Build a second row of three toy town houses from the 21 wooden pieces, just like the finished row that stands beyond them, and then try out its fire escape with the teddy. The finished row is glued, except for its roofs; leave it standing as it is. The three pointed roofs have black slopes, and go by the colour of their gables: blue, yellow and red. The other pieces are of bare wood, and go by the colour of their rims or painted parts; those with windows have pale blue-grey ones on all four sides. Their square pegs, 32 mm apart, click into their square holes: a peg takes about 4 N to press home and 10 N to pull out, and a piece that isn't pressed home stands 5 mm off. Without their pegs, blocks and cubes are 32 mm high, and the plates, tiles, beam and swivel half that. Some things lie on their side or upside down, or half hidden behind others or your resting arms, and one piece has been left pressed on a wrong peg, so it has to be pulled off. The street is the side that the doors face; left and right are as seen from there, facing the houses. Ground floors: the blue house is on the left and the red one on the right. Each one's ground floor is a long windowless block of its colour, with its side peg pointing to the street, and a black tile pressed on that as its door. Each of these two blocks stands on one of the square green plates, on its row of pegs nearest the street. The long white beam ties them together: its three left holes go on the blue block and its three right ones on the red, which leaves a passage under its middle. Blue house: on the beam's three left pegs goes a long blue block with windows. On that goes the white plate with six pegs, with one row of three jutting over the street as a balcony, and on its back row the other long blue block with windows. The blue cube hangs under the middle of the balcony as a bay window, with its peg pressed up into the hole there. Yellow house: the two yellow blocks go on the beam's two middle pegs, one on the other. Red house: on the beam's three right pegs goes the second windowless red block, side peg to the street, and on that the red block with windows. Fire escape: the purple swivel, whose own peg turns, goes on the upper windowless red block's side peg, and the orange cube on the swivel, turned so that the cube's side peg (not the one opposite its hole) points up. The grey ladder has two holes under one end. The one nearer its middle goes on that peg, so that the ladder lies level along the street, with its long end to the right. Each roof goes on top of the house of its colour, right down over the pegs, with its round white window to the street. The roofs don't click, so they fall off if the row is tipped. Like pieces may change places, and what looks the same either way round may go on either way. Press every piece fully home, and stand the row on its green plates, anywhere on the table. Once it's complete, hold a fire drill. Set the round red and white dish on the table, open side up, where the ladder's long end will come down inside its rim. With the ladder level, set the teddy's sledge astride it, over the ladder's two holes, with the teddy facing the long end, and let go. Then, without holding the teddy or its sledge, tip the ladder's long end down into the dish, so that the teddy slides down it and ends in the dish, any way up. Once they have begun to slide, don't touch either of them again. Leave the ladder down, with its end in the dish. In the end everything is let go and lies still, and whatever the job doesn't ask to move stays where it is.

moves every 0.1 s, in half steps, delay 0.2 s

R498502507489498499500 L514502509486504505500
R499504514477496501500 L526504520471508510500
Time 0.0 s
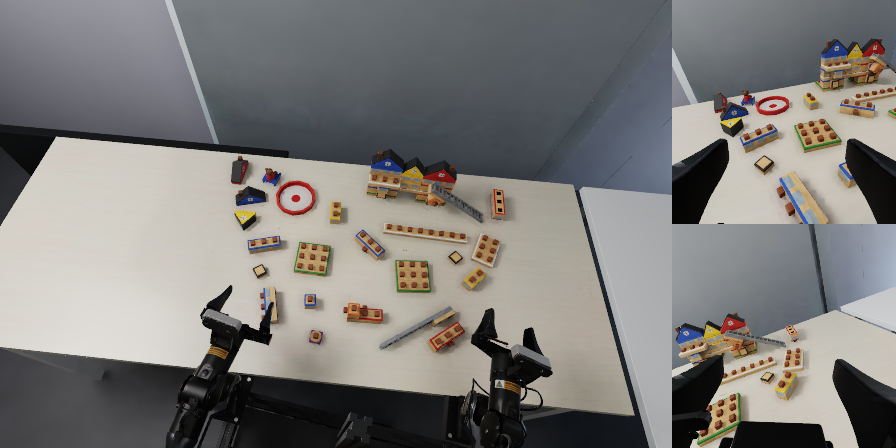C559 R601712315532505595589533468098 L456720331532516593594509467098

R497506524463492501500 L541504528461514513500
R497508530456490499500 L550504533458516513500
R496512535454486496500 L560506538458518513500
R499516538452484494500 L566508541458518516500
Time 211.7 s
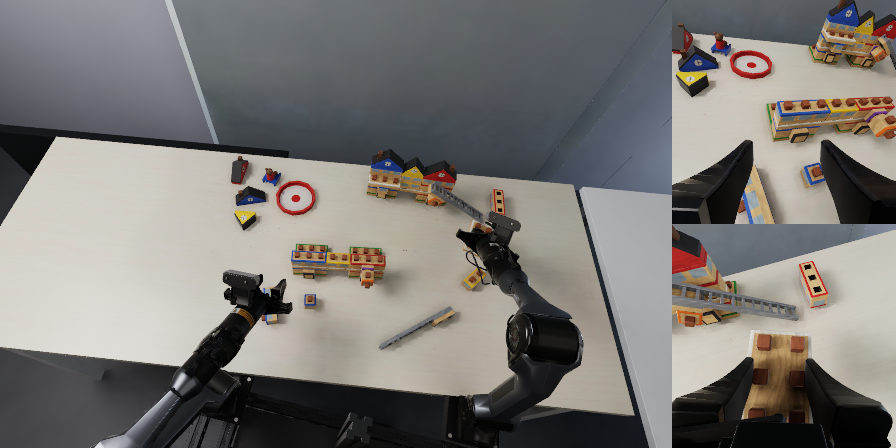C559 R605734382519563575592516464045 L467722342534549580594478474056

R428472476500484516490 L497506503486488491500
R425476476499484517490 L497506503486486491500
R420476472498482515490 L494506502482484489500
R407474467496478517490 L493508504481480487500
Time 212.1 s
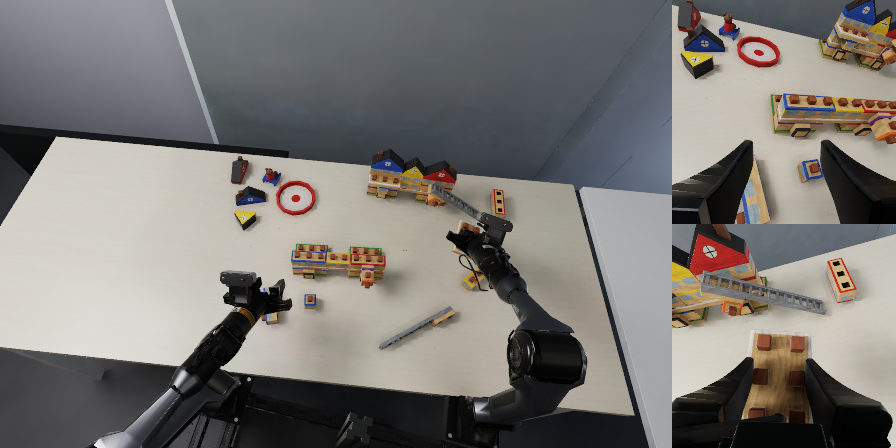C559 R595729379508563577593524471045 L466724342531554578594470484056

R426480474496482511490 L496506504486488493500
R427484471494482511490 L494506502485486492500
R421484468494480511490 L494506502484484490500
R409482463492478512490 L493508504481480487500
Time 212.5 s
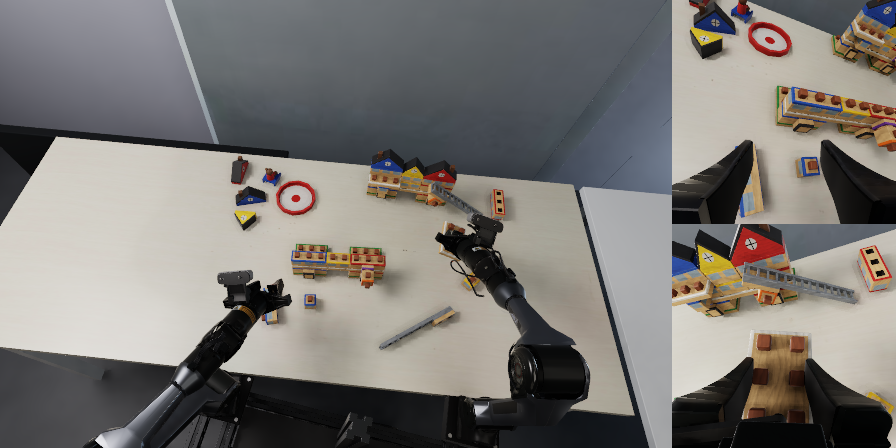C559 R584726376497564577593531478045 L465726342527560575593464495056

R428486470492482509490 L494506505485484489500
R428488470491484508490 L493506504485484489500
R424486468490482506490 L494506502484482490500
R413480468490480506490 L494508502481480490500
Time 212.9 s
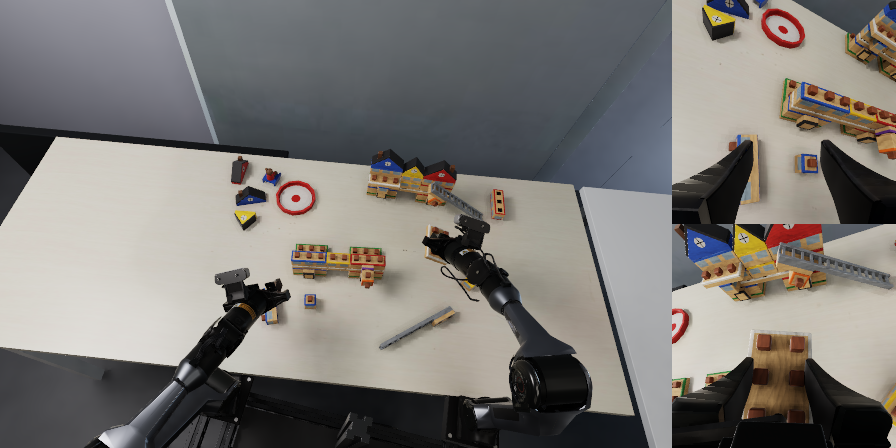C559 R573724371487567573592535485045 L464727341525565572591458507056

R432482475493484504490 L496506504485484492500
R431484473493486501490 L494506505485484492500
R424484471492484499490 L493508504484482490500
R413482468489484499490 L493508504481480490500
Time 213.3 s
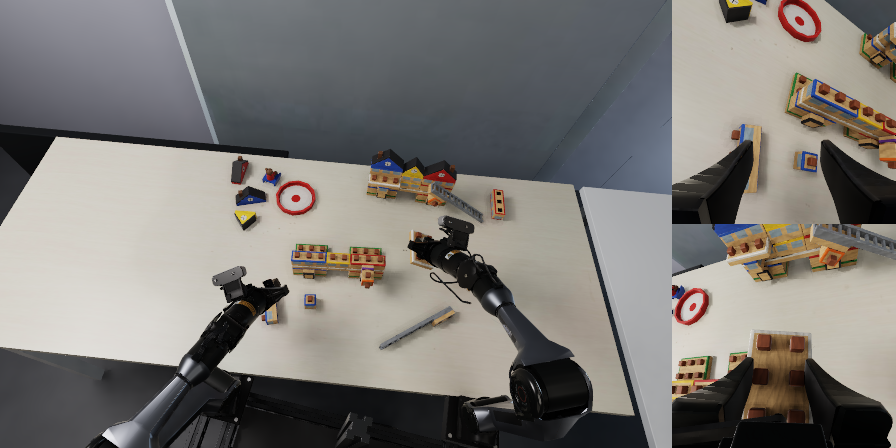C559 R562723368480570569592537490045 L463729341522570568588455518056

R436484473490486498490 L494506502486484493500
R436490473492488494490 L496506504485482492500
R431494470491490492490 L494508502484480490500
R417494467489488491490 L493508504482478489500
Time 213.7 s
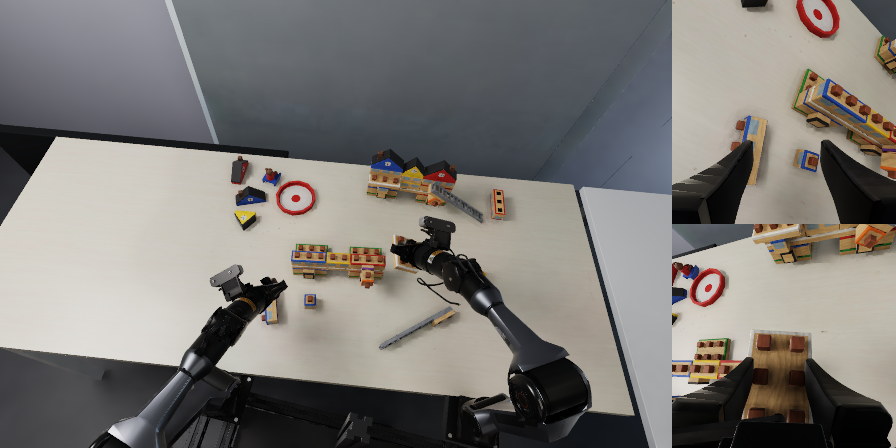C559 R550721364475573563593536495045 L462730341518575563583454531056

R439500474492492491490 L496506504486482491500
R441504475494492490490 L496506504486482491500
R434508473495494488490 L494506502484480490500
R423508470495494486490 L494508502481478490500
